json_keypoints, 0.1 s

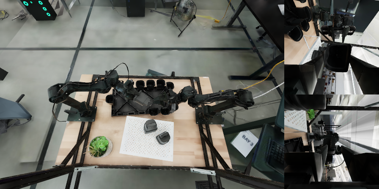R 12 -52 299, -18 98 10, 6 -9 99, 36. L 41 54 287, -50 -86 -3, 7 -8 99, 61. Camera -257 21 941, 43 1 -90, 2 -100 0
{"right": {"points": [33.6, -169.1, 287.2, 10.4, -49.2, 270.8, 13.5, -54.1, 326.5]}, "left": {"points": [101.0, 157.8, 291.2, 43.7, 50.9, 327.8, 38.0, 57.2, 246.8]}}

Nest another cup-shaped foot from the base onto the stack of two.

{"right": {"points": [33.3, -168.5, 287.0, 10.8, -48.5, 270.4, 14.0, -53.3, 326.1]}, "left": {"points": [100.7, 157.8, 295.8, 42.6, 51.7, 325.5, 37.9, 56.7, 259.5]}}
